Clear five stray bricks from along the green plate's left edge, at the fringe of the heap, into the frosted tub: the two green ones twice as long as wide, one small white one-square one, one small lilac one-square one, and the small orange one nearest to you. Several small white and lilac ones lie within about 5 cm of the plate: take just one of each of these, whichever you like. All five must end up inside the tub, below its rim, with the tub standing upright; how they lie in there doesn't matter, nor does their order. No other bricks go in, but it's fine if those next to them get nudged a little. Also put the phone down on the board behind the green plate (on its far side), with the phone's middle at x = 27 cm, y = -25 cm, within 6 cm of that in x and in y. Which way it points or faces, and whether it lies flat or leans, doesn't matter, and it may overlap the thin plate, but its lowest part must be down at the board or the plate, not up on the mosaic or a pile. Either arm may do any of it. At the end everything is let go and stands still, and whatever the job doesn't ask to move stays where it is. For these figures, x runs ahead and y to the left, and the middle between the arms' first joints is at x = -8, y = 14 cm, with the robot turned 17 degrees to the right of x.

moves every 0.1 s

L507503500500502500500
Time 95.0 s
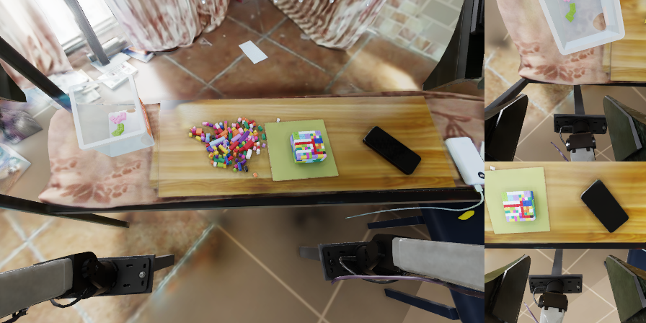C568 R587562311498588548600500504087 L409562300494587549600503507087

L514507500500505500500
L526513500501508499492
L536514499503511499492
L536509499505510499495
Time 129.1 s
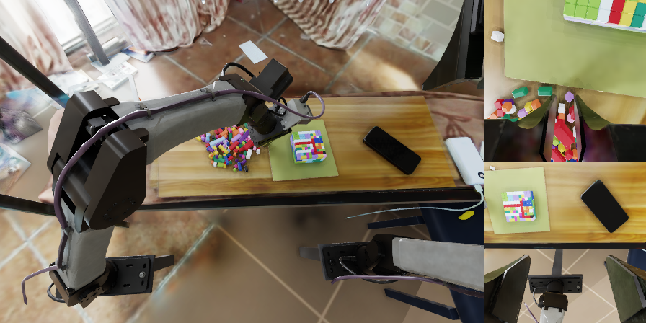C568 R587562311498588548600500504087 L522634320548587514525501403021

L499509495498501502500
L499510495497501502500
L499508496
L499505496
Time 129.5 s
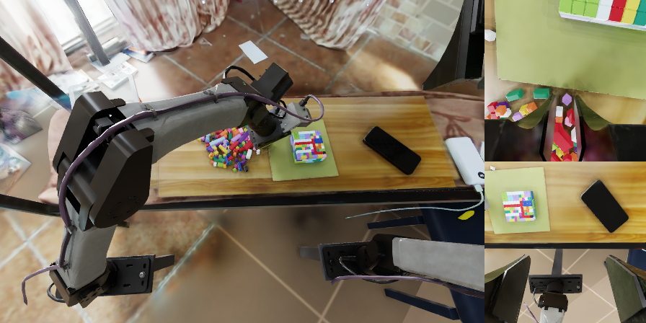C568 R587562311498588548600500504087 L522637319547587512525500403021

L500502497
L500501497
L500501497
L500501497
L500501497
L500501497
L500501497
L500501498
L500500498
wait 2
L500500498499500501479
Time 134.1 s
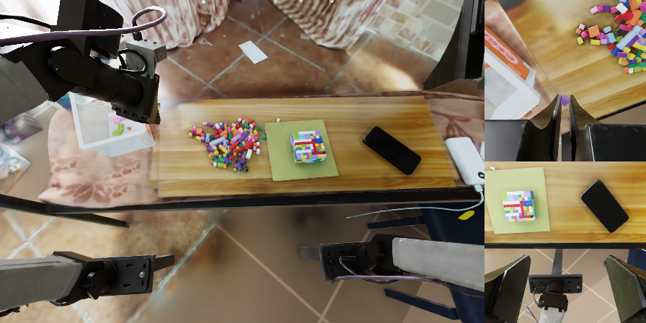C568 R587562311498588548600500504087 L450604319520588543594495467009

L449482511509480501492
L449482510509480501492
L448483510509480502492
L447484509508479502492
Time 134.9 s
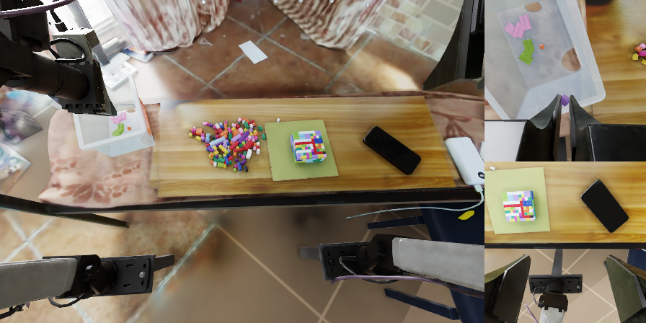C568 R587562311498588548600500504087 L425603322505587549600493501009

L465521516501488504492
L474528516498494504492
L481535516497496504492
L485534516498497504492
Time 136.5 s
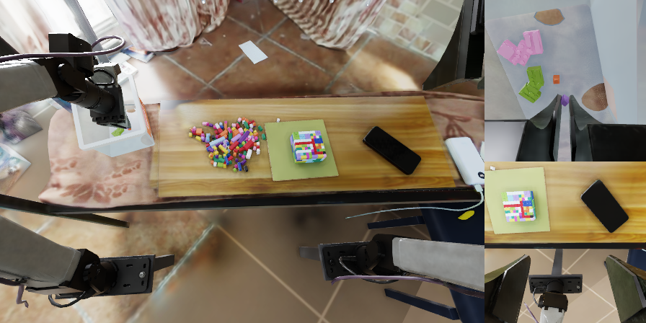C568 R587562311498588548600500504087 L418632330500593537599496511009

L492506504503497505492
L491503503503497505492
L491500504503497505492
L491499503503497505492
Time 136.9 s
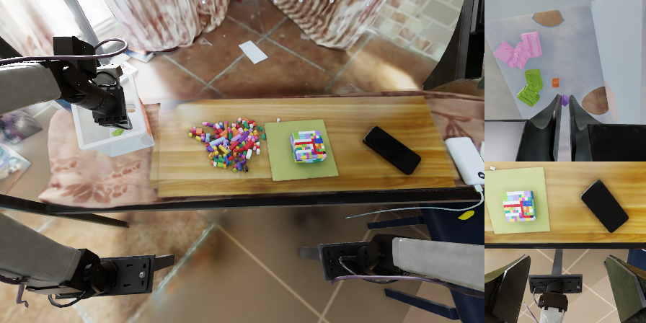C568 R587562311498588548600500504087 L418633331499593537599497512009

L491499503503497505492
L491499503503497505492
L491499503503497505492
L491499503503497504492
L491499503503497504492
L493499502502498504492
L493499501502498504492
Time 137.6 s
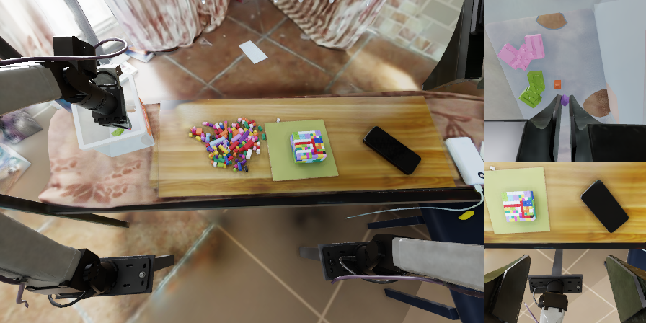C568 R587562311498588548600500504087 L418633331497593538599498512009

L493499501502498503492
L494499501502498503492
L494499501502498503492
L494499501502498503492
L494499501502498503492
L494499501502498503492
L494499501502498503492
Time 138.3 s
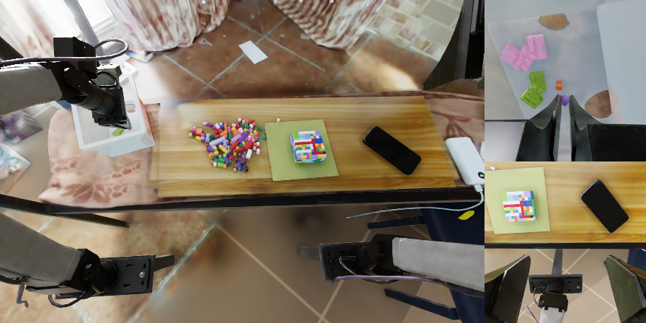C568 R587562311498588548600500504087 L417634331496592538599499513009

L495498500
L497496501
L498496502
L499495502
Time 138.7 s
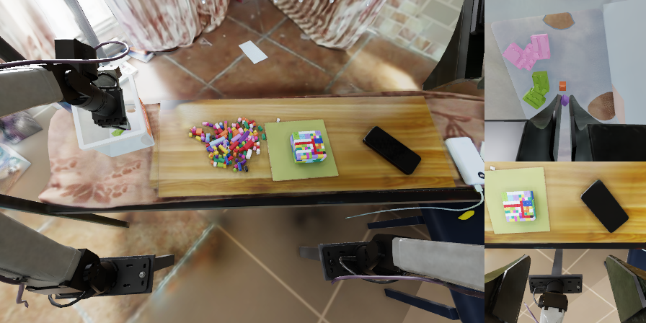C568 R587562311498588548600500504087 L416634331494592538599500514009

L499495502
L499495501
L499495501
L499495501501500500514
L499495501501500500512
L499495501501500500510
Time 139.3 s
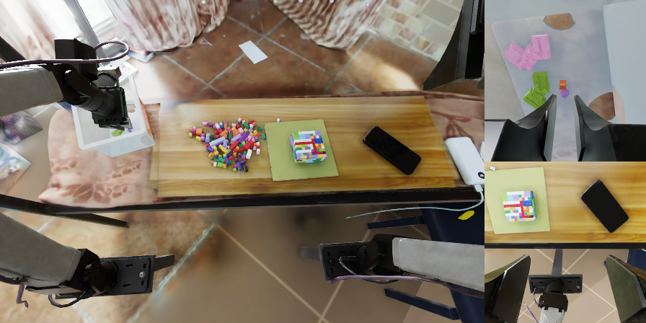C568 R587562311498588548600500504087 L416634331494592538599500514020

L500495501
L499495501
L499495501
L500486500502500500500
L500478499503500500500
L500457496506500501500
L501437492508500501500
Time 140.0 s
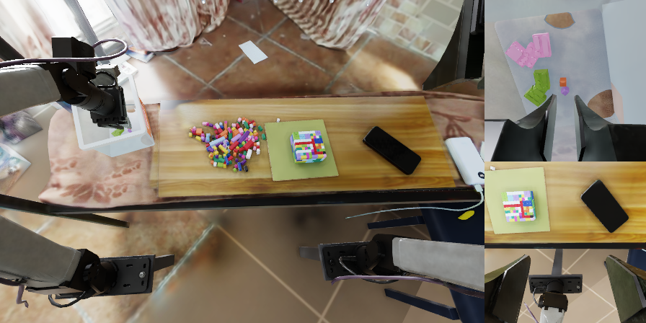C568 R587562311498588548600500504087 L416633331494592539599500514020

L502419486511500501500
L503412482512500501500
L518421483512502500500
L534432484510504500500
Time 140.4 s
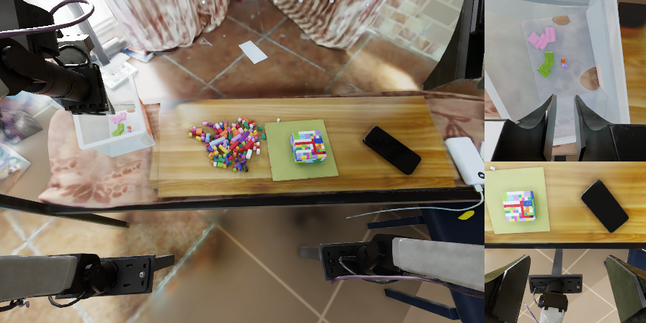C568 R587562311498588548600500504087 L419608327493585552599500513020

L545457489506506499500
L547476493503506498500
L542487497502505497500
L529488499503503498500
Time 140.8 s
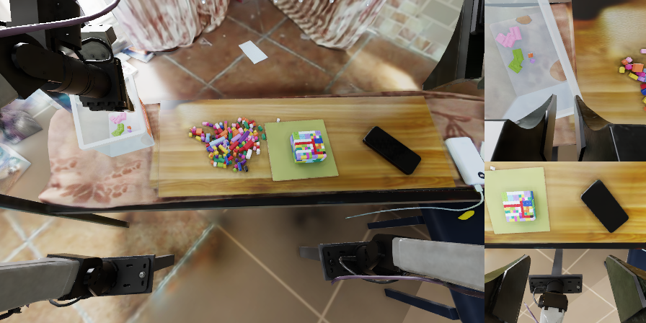C568 R587562311498588548600500504087 L435603325500584555600497504020

L529489502503503498500
L533490505504503498500
L541491507504504497500
L534491509505503497500
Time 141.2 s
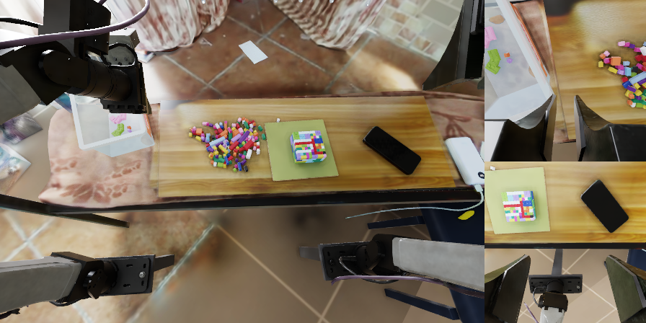C568 R587562311498588548600500504087 L446603324505584554600496498020

L534491512505503497500
L536491515506503497500
L543491517507504496500
L536490516507503496500
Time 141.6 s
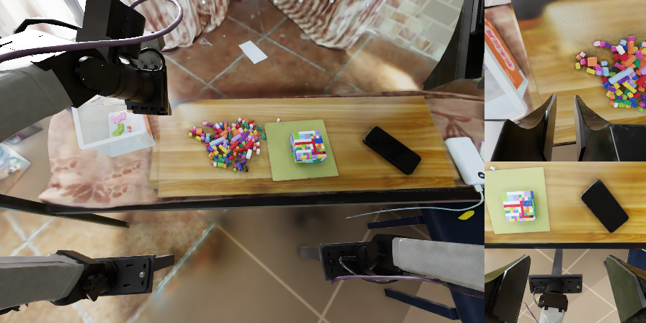C568 R587562311498588548600500504087 L458605325509583554600494492020

L535490517507503496500
L537489519507503496500
L545490521508505495500
L538491517507504496500
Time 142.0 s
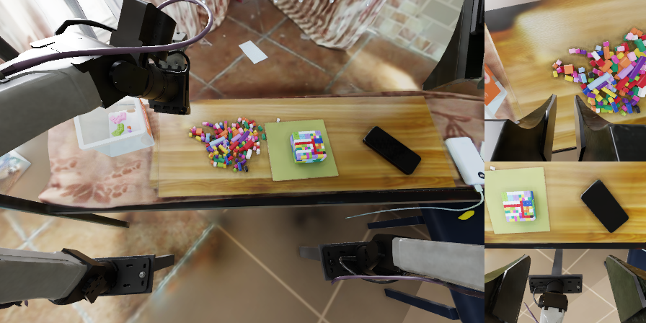C568 R587562311498588548600500504087 L467606327513582555599493487020

L537492518507504496500
L539491520507503495500
L546492523507504495500
L538492519506504495500
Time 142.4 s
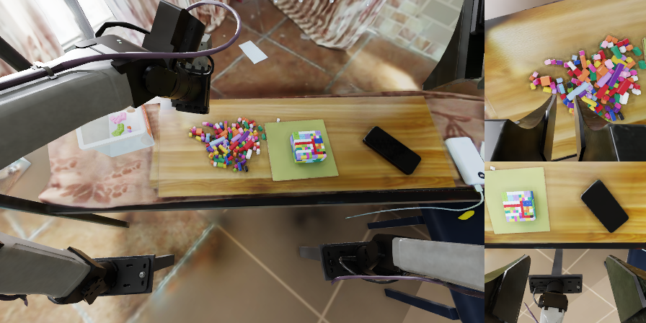C568 R587562311498588548600500504087 L478608329518581556598491482020

L538493519506504495500
L539493520506504495500
L547494523507505495500
L540494519506504495500
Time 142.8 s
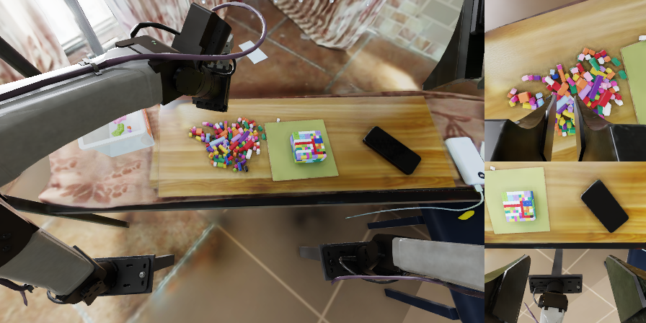C568 R587562311498588548600500504087 L491610333523579556596489476020

L539495518506504495500
L539495520506504495500
L546495524506505494500
L540495519506505495500
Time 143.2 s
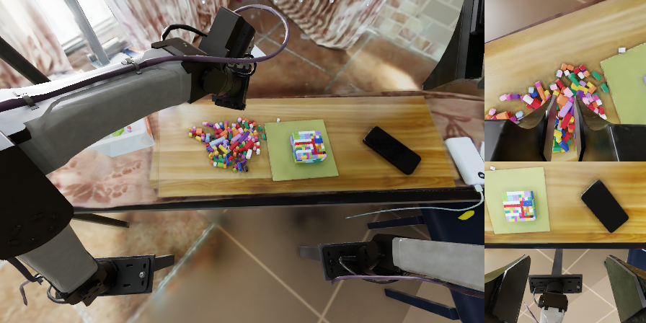C568 R587562311498588548600500504087 L502613337527578557595488471020

L540497517505506495500
L541497517505506495500
L548497521505507494500
L540497515504507495500
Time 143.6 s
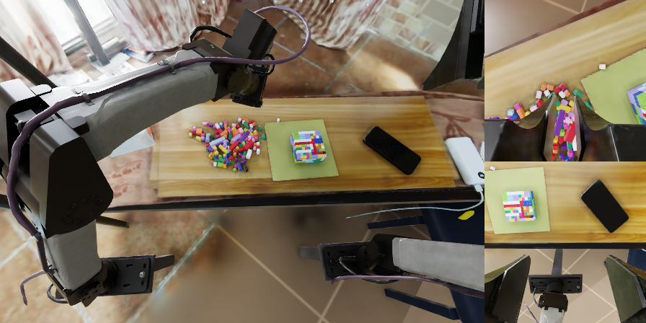C568 R587562311498588548600500504087 L513615342531575558593487467020

L540503511504506495500
L540507510503506496500
L544509512504506496500
L537508510503505496500
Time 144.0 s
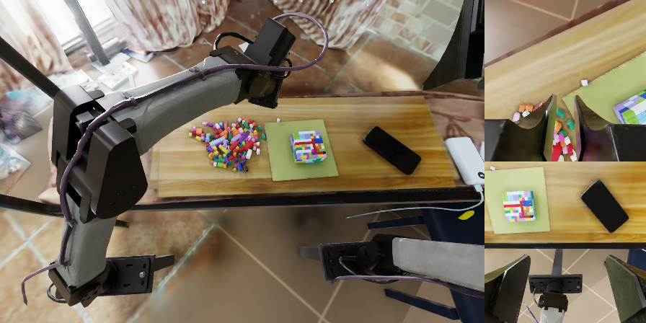C568 R587562311498588548600500504087 L522619345535574558592486463020

L527511503502503497500
L520510502502502497500
L518508503503501496500
L517509503503500496500
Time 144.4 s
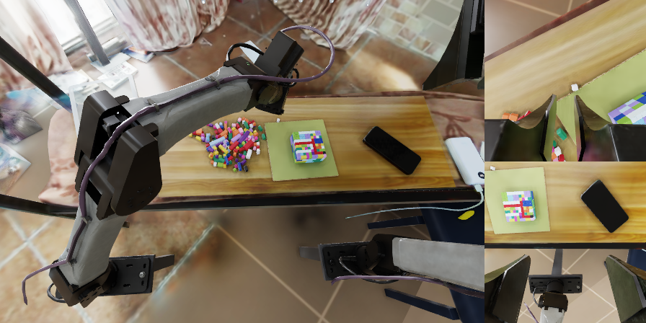C568 R587562311498588548600500504087 L528624344536574556591486461020

L515510503503500497500
L512511502
L509514502
L508515502
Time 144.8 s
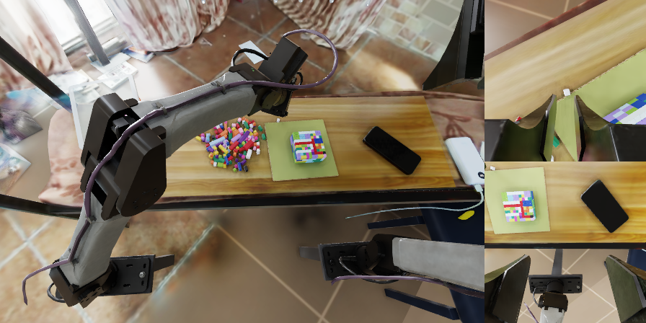C568 R587562311498588548600500504087 L531626343538573557590485460020

L507515502
L507515501501499500500
L506513501
L505510501
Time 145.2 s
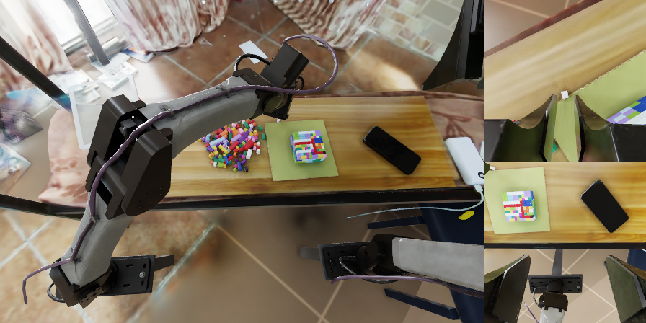C568 R587562311498588548600500504087 L532628343537573557591485460020

L504508502
L503507503
L503507503
L503507503
L503507503
L503506503
L503506503
L503506503
L503506503
L503506503
L503506503
